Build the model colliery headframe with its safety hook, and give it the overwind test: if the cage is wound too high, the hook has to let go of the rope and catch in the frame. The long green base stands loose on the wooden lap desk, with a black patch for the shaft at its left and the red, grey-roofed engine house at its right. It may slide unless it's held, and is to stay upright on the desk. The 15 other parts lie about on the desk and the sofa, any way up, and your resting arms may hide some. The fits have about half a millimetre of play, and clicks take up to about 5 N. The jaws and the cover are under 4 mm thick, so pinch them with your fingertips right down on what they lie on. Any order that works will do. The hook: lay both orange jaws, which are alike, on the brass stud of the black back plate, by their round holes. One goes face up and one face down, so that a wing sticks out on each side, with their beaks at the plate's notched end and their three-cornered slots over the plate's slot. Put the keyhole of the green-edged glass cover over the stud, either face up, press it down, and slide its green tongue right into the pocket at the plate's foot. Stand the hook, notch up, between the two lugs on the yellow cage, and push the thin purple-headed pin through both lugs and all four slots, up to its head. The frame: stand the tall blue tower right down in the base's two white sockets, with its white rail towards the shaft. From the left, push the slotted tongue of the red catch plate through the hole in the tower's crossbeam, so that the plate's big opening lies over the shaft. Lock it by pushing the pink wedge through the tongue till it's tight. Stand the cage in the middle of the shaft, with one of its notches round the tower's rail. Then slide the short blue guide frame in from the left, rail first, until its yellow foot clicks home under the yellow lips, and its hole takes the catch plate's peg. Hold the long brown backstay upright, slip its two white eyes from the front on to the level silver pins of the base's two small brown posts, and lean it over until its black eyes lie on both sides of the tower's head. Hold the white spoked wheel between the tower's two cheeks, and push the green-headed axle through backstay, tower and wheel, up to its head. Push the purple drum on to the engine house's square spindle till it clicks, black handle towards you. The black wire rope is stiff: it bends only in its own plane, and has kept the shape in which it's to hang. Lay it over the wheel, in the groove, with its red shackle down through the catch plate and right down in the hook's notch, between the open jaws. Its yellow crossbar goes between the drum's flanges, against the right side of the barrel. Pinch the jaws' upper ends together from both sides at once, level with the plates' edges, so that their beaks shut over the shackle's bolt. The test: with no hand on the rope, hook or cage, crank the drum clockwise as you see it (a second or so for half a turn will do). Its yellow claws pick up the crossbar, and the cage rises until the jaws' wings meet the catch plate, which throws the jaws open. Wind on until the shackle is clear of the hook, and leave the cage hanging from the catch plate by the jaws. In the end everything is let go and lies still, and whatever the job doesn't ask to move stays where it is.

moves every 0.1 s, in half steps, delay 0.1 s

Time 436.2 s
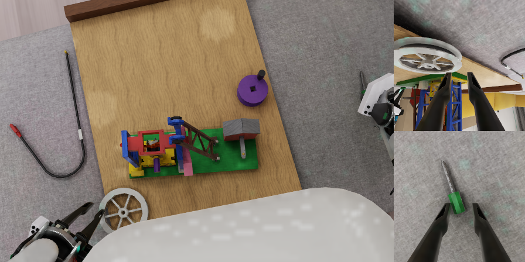C579 R580692304504591541596509473024e576632246 L455684253532577556413500550018e424620204

R498502502
R500504502
R500504502
R497504504
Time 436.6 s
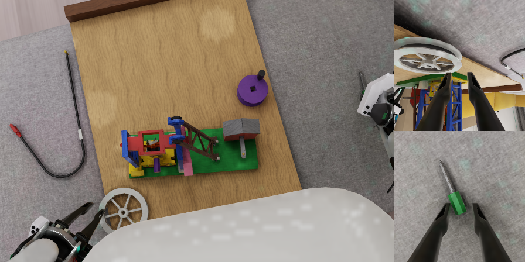C579 R580693304503591541596509473024e574633247 L455684253532577556413500550018e424620204

R497504504
R497504504
hold
R498500502498500500475
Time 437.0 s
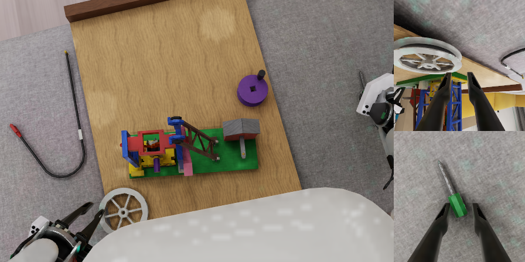C579 R580694304503591541596509473024e573633248 L455684253532577556413500550018e424620204

R498500500498498500475
R498500500498498500488
R500500500500500500488
R500500500500500500488
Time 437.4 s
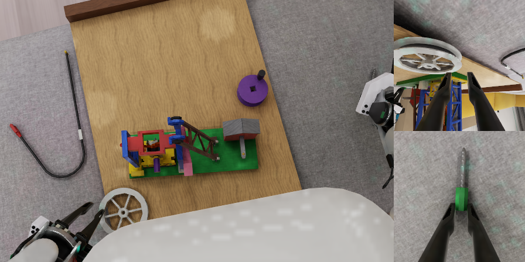C579 R580694304503591540596508473012e573632248 L455684253532577556413500550018e424620204

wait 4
R500496500
R500492500
R502490500
R502494498
R502496498
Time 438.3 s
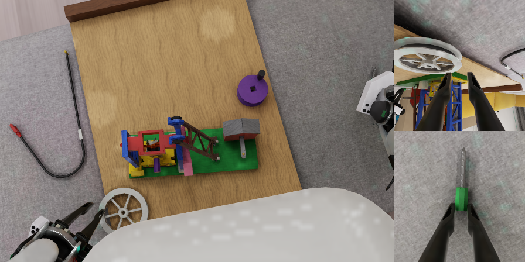C579 R580692305503591540596508473012e574632247 L455684253532577556413500550018e424620204

R500494500
R500492500
R502494500
R502496500
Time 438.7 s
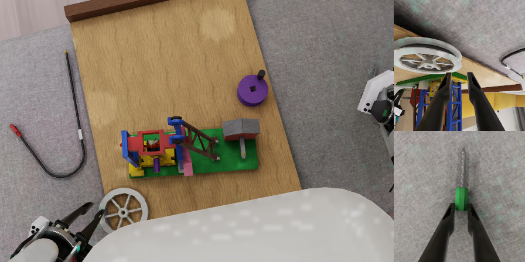C579 R580691304503591540596508473012e575632246 L455684253532577556413500550018e424620204

R500494500
R500494500
R502496498
R502496500
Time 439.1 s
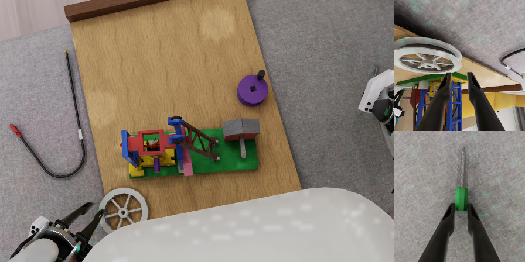C579 R580690304503591540596508473012e576632246 L455684253532577556413500550018e424620204

R502494500
R500494500
R500494500
R500496500
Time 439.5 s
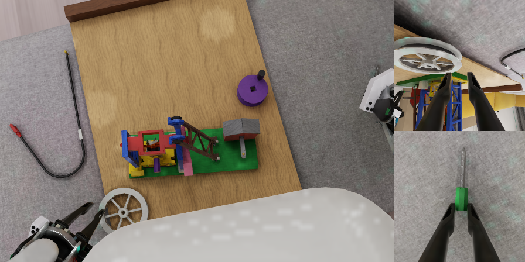C579 R580689305503591540596508473012e577631246 L455684253532577556413500550018e424620204

R502494500
R502496498
hold
hold
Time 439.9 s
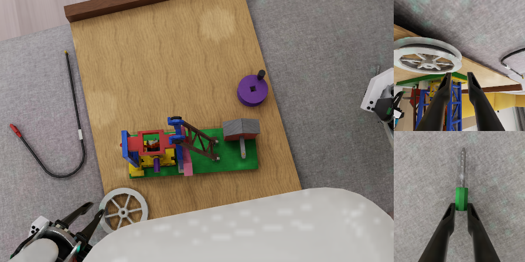C579 R580688304503591540596508473012e578631245 L455684253532577556413500550018e424620204

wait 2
L500502500
L502504500
L502504500
hold
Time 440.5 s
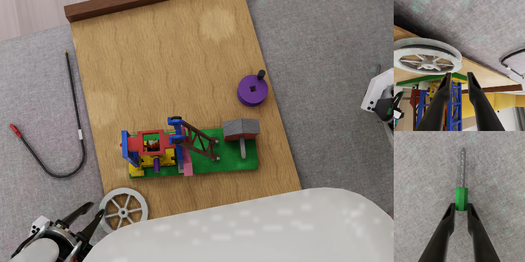C579 R580688304503591540596508473012e578631245 L456685253532577556413500550018e424621204

L502504500
L502504502
L502506502
L502506502
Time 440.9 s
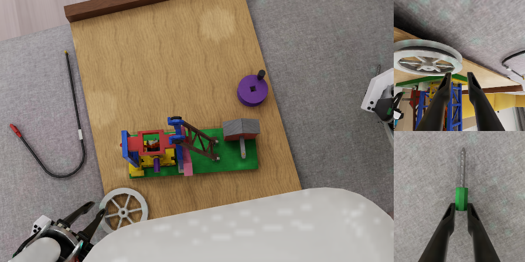C579 R580688304503591540596508473012e578631245 L456685253532577556413500550018e425621205

L504504503
L502502502
L502504502
L502504502
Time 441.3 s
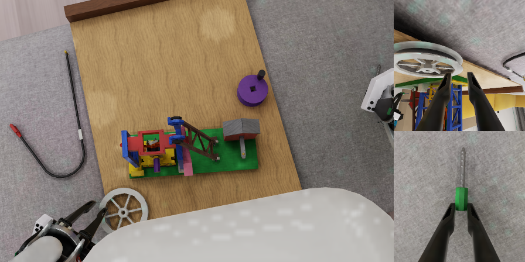C579 R580688304503591540596508473012e578631245 L456686254532577556413500550018e425622205

L502504502
L502504502
L502504502
L502504502
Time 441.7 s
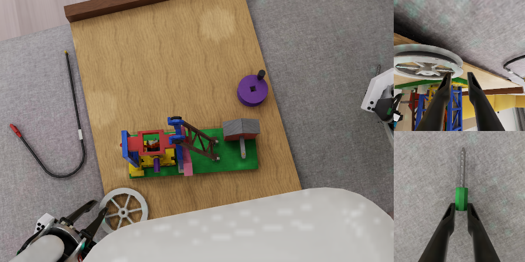C579 R580688304503591540596508473012e578631245 L456687254532577556413500550018e425623206

L502504502
L502504502
L501504504
L501504504
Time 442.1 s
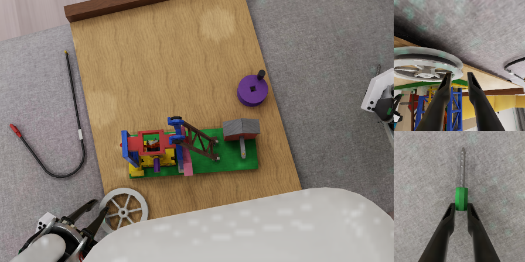C579 R580688304503591540596508473012e578631245 L457688255532577556413500550018e426624206

L504504503
L504504503
L502504502
L499504504
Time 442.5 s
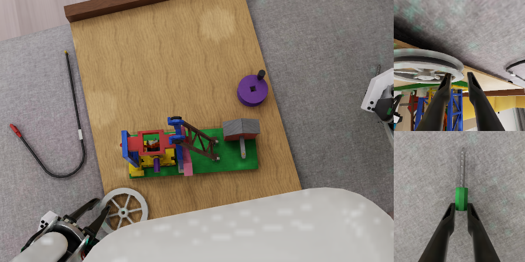C579 R580688304503591540596508473012e578631245 L457689255532577556413500550018e426625206

L501504504
L502504502
L502506502
L502504502502502500482
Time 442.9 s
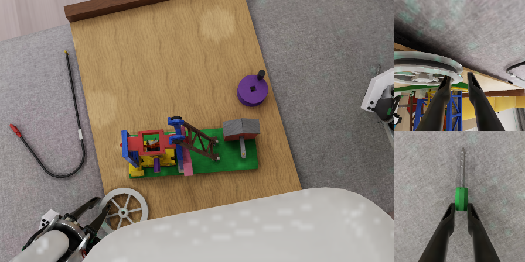C579 R580688304503591540596508473012e578631245 L457690256532577556413500550018e427625207

L502500500502502500482
L500500500500500500489
L500500500500500500489
L500500500500500500489
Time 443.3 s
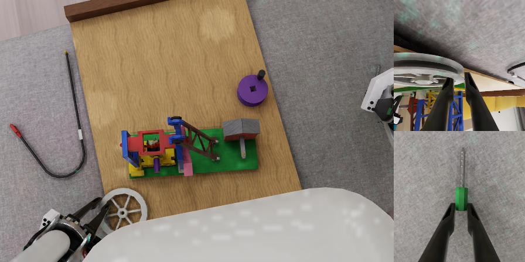C579 R580688304503591540596508473012e578631245 L457690256532576556414500550011e427625207

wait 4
L500488500
L500476500
L498476502
L502478502497496491490
L508474501496494485490
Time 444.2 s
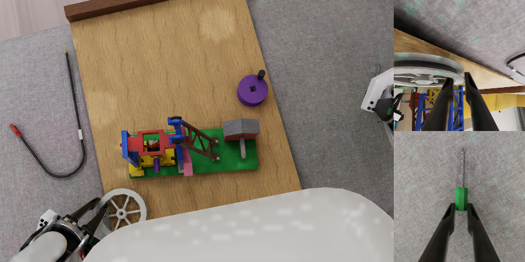C579 R580688304503591540596508473012e578631245 L458686256533576556413501550011e426623206

L508470501496494485490
L504482501497498491490
L508484503494496487490
L512478502491492478490
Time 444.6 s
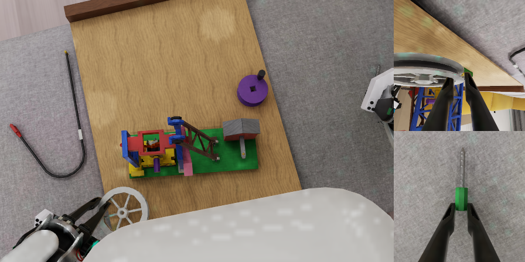C579 R580688304503591540596508473012e578631245 L459682256538575554412511547011e424621205

L512474502493492479490
L512476500493492479490
L514476500491492476490
L512478502493494477490
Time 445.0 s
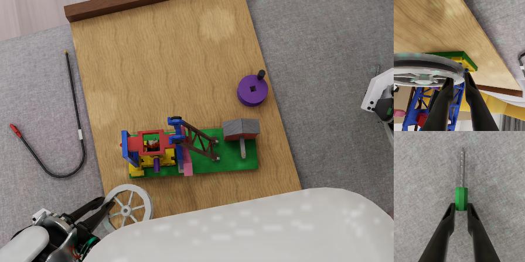C579 R580688304503591540596508473012e578631245 L462677256547571552413528540011e424619205

L512476500493494477490
L512474500491492476490
L512476500491492478490
L512478500491492478490
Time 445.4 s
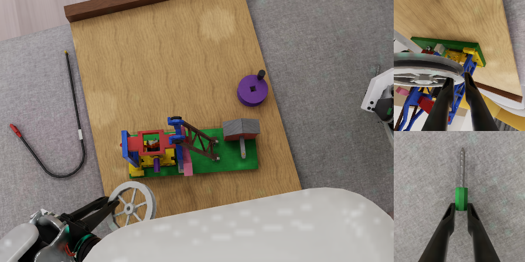C579 R580688304503591540596508473012e578631245 L465672256556565551417545533011e423618204

L514476500491492476490
L512476502493494479490
L512476500491494478490
L514474500490492474490
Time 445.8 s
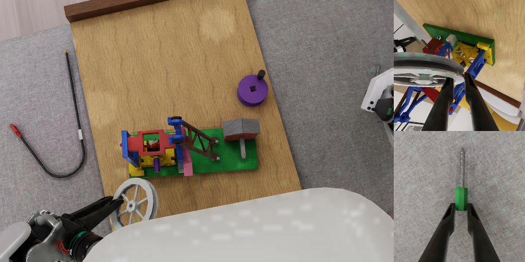C579 R580688304503591540596508473012e578631245 L468667256564558550424560526011e423617204

L512478502493492479490
L510478501491494478490
L512474500490492474490
L510480501493494479490
